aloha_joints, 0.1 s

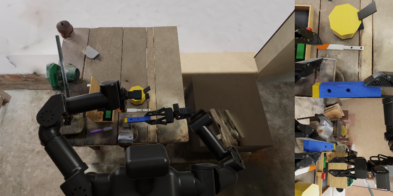R joints -16 -44 28 -111 -34 10 62, 359 -10 191, -7 98 -19, 100 7 0, 28. L joints -113 37 -108 -113 55 68 -41, 443 127 171, 6 -7 -100, -100 -4 -5, 36. Camera 17 -13 1265, 41 0 -91, -1 -100 0
[-1.976, 0.654, -1.884, -1.979, 0.967, 1.189, -0.708, 0.35, -0.273, -0.764, 0.481, -1.930, -0.599, 0.173, 1.080, 0.27]

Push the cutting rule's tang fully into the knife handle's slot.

[-1.911, 0.582, -1.930, -1.888, 0.915, 1.143, -0.715, 0.35, -0.273, -0.764, 0.481, -1.930, -0.599, 0.173, 1.080, 0.00]
